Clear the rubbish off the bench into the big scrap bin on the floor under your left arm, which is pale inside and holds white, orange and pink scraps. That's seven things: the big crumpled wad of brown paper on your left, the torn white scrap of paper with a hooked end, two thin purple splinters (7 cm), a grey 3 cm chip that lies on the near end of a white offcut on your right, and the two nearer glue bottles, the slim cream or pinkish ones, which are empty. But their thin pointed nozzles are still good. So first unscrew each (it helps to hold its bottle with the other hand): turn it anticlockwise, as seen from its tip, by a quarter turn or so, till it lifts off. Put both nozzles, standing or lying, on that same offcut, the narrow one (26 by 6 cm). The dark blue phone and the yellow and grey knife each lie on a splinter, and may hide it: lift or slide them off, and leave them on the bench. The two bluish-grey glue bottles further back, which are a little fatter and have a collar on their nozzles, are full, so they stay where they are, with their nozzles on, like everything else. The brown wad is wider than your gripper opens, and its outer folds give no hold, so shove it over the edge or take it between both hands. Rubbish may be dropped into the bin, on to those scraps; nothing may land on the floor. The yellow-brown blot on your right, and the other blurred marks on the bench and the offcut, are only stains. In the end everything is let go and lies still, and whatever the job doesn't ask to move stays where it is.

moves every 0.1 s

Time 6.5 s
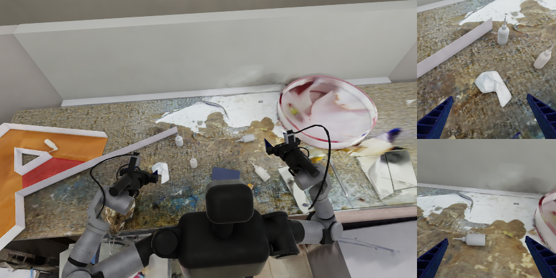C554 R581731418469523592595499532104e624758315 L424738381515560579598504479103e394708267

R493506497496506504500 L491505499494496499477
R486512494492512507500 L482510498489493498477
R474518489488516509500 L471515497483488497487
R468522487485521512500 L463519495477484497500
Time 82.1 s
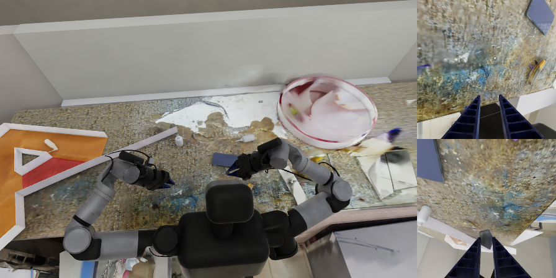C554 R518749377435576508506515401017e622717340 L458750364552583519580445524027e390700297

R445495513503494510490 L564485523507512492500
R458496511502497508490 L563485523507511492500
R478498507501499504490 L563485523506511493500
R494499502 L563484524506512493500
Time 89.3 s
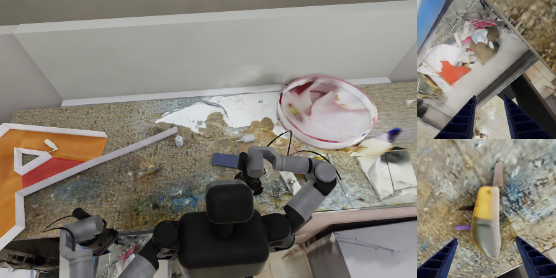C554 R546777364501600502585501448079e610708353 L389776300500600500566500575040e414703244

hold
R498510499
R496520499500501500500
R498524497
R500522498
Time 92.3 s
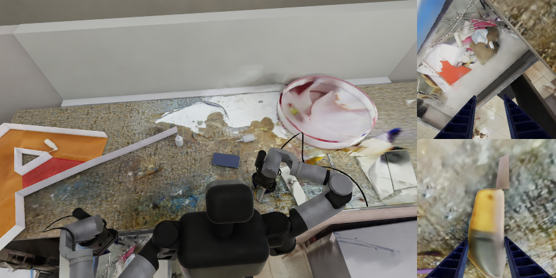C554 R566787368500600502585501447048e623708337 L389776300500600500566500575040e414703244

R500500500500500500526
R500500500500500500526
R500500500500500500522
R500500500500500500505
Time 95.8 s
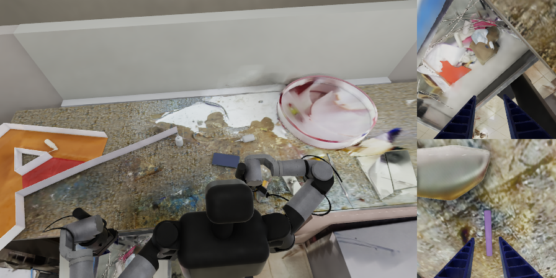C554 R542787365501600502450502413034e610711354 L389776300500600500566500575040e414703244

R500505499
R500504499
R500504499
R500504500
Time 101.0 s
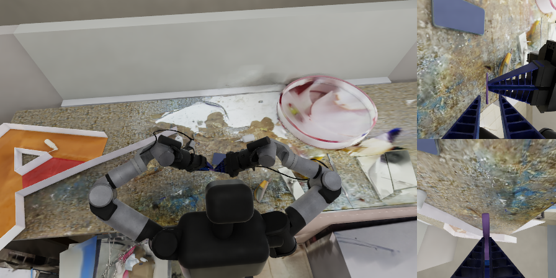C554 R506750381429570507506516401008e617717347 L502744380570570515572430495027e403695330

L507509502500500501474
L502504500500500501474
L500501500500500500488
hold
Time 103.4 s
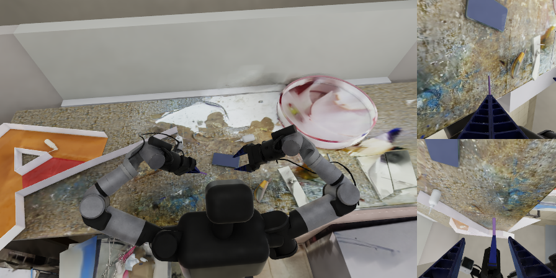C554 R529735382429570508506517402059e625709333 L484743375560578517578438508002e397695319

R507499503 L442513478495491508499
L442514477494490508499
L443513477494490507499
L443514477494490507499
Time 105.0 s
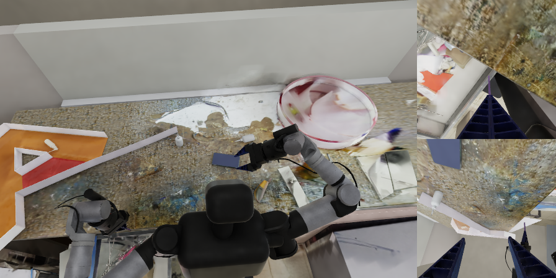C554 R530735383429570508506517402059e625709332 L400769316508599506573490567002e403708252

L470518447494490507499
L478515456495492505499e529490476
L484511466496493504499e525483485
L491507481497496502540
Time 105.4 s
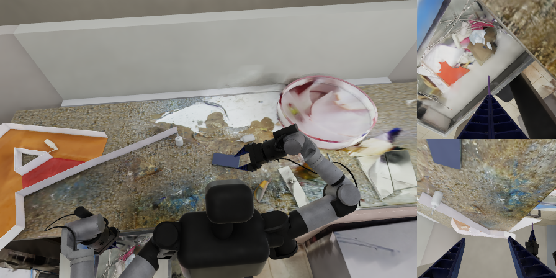C554 R530735383429570508506517402059e625709332 L391775300500600500566500575007e413705243

L499504495499499500540
L500501500500500500537
L500501500500500500518e502494500
L500501500500500500506e502494501
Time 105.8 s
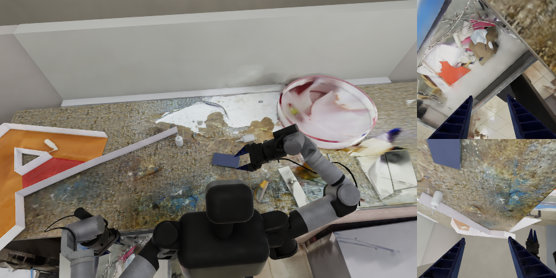C554 R530735383429570508506517402059e625709332 L390776300500600500566500575049e414704243

L501500499
hold
hold
hold
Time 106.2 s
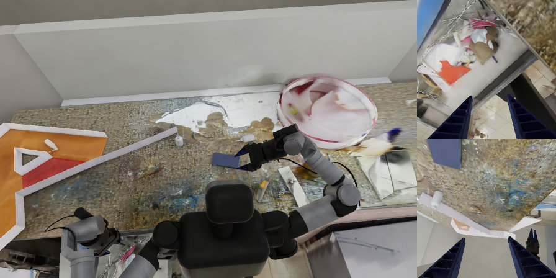C554 R530735383429570508506517402059e625709332 L391776300500600500566500575050e414704243

hold
hold
hold
hold
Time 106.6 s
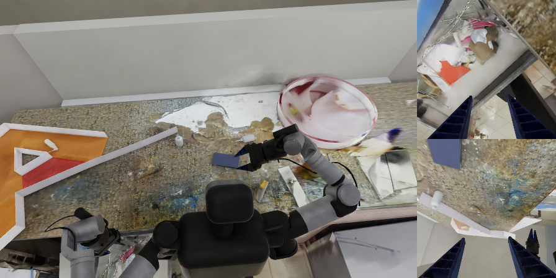C554 R530735383429570508506517402059e625709332 L391776300500600500566500575050e414704243

hold
hold
hold
hold
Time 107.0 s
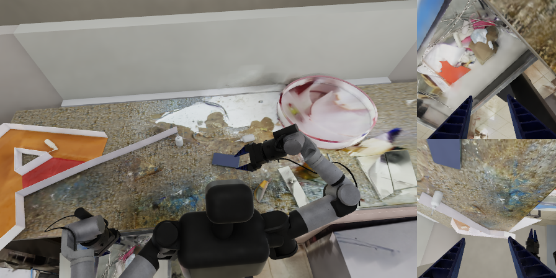C554 R530735383429570508506517402059e625709332 L391776300500600500566500575050e414703243

hold
hold
hold
hold
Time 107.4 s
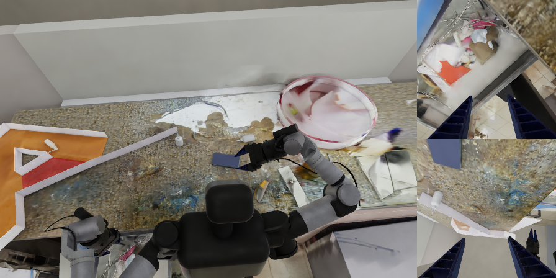C554 R530735383429570508506517402059e625709332 L391776300500600500566500575050e414703243

hold
hold
hold
hold
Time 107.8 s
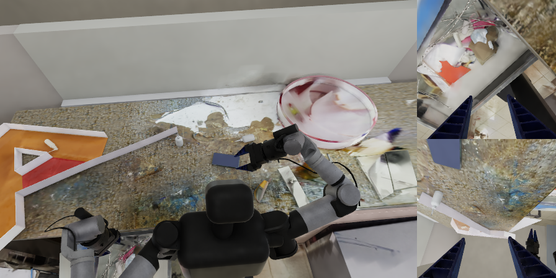C554 R530735383429570508506517402059e625709332 L391776300500600500566500575050e414703243

done
